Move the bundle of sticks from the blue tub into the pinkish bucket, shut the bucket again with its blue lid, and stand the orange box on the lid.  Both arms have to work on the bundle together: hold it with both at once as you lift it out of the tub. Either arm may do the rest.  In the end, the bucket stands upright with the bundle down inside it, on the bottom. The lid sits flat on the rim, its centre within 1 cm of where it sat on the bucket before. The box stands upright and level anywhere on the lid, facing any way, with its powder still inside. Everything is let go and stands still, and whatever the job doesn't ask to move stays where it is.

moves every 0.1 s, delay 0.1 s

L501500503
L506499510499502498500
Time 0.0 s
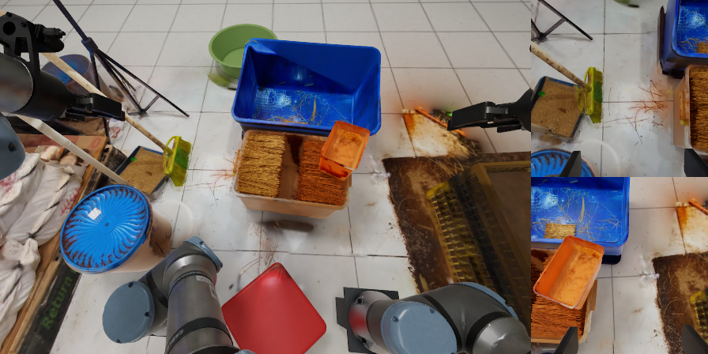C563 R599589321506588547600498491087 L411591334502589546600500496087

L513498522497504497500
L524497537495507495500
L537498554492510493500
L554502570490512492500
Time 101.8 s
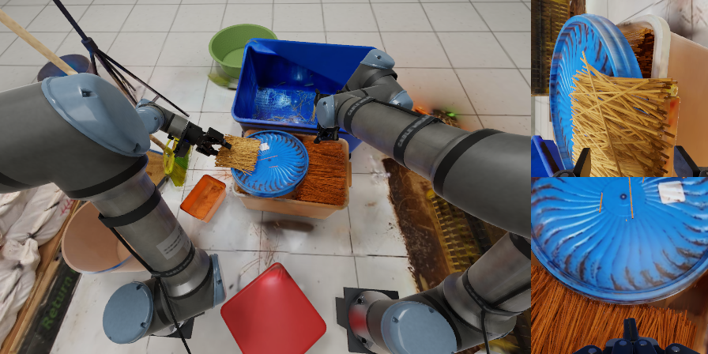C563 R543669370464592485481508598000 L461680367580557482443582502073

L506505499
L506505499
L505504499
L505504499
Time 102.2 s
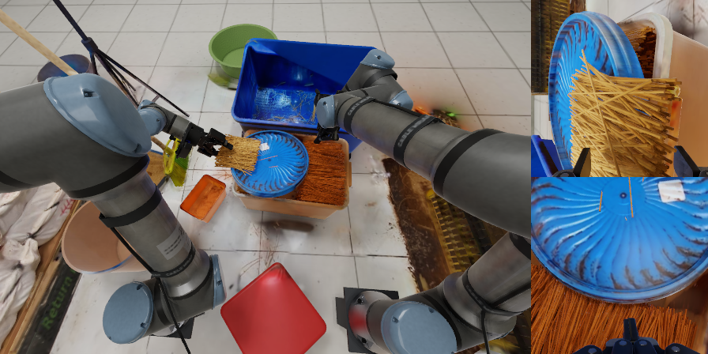C563 R543669370464592485481508598000 L462680367580557482442582502073

L505504499
L504504499
L504504499
L504504499
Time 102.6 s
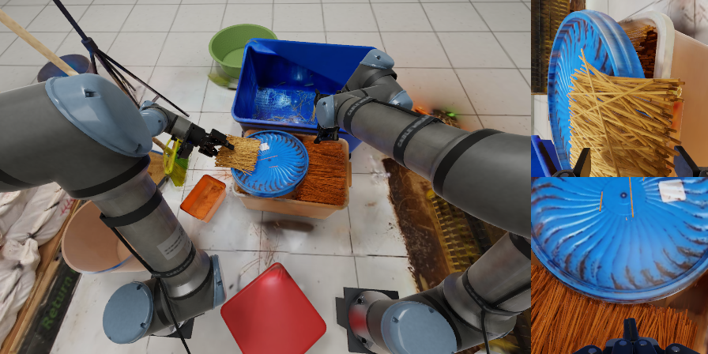C563 R543669370464592485481509598000 L463681367580557482442582502073

L504504499
L505504499
L505503499
L505503499
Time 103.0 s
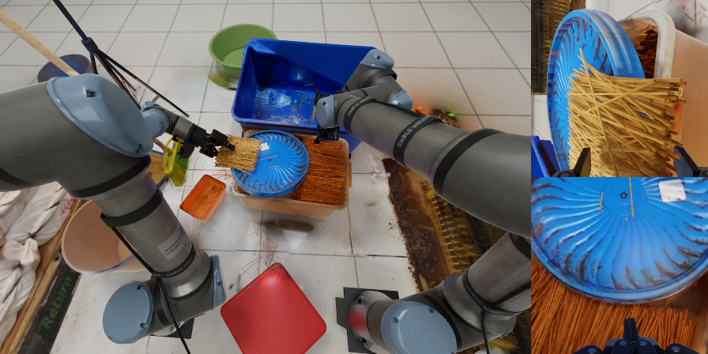C563 R543669370464592485481509598000 L463682367580557482442582502073

L504503499500499500500
L503503499
L502502499
L502502500
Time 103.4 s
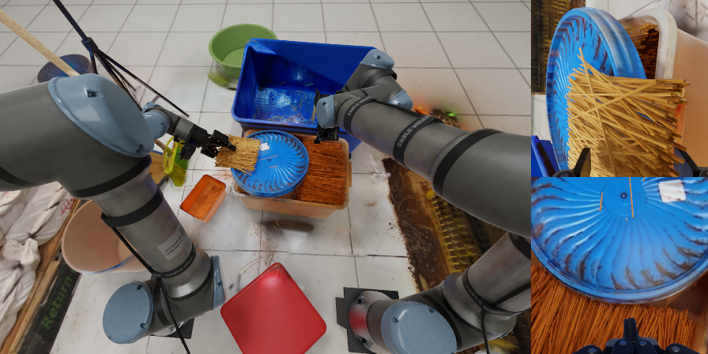C563 R543669370464592485481509598000 L464682367580557483442582501073

hold
hold
L497493501500500500460
L494485502500500500460
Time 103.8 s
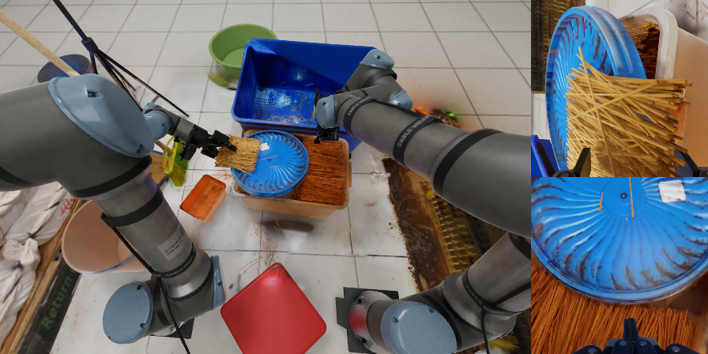C563 R543669370464592485481509598000 L465682367580557483442582501073

L495477502500500500460
L497471503
L503466503500500500460
L508463503500500500460
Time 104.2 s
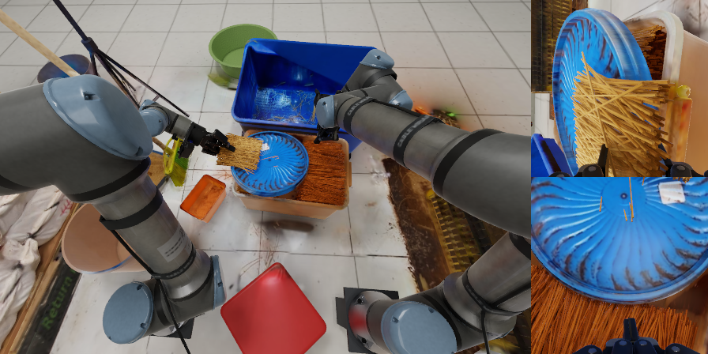C563 R543669370464592485481509598000 L464677367581557483442582501038

L514461502500500500463
L518461501500500500466
L514455501500500500470
L508450501500500500473
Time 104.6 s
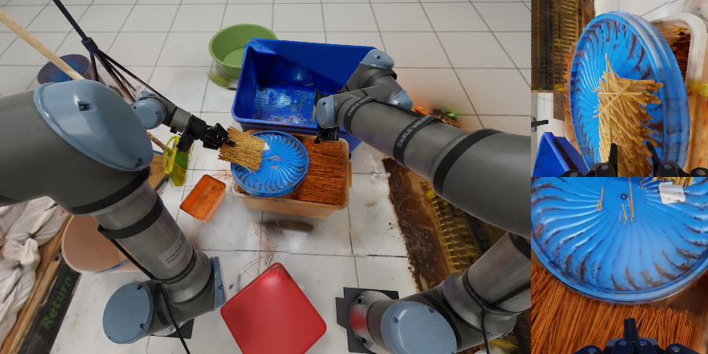C563 R543669370464592485481509598000 L467668367581557483443582501024

L497447502500500500477
L488445503500500500480
L480444504500500500483
L474445504500500500484
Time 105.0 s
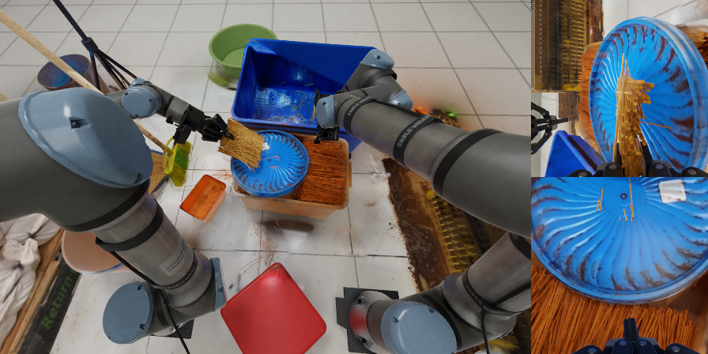C563 R543669370464592485481509598000 L467656368581557483443582500016

L479458503501500500484
L485471502501500500484
L491483501
L495491501
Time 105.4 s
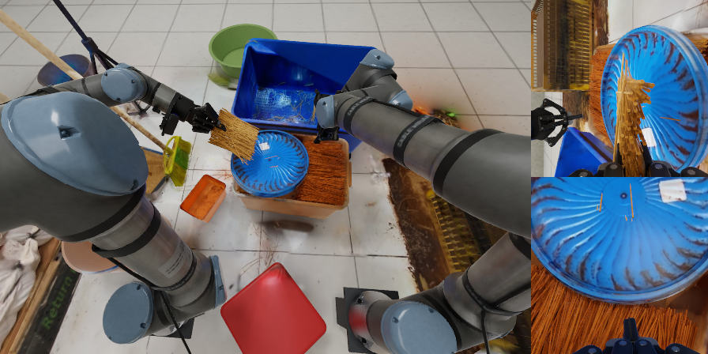C563 R543669370464592485481509598000 L462647369581557483443582501016

L497495501
L498497500
hold
hold
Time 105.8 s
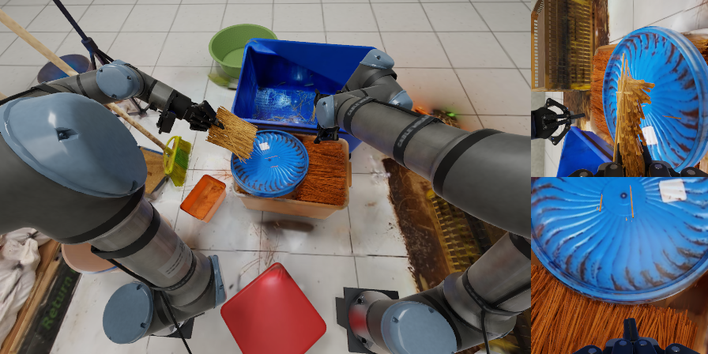C563 R543669370464592485481509598000 L461645369581557483443582501016

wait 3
L494502499501501501490
L475504494504501503490
L447507486508502507490
L413510475513503512490
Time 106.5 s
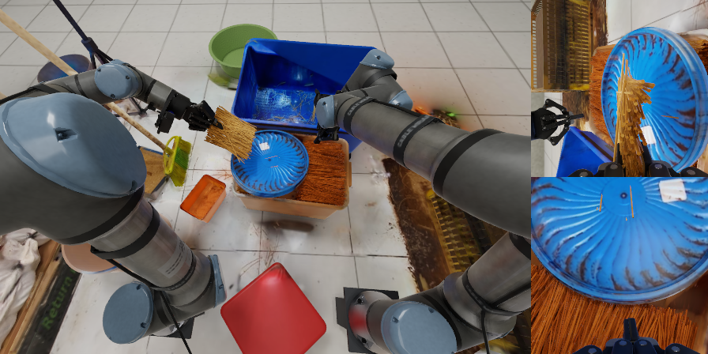C563 R543669370464592485481509598000 L458646368580558484441581503016

L382514460517505516490
L400511465514505514490
L383513450515506517490
L371515434515508521490
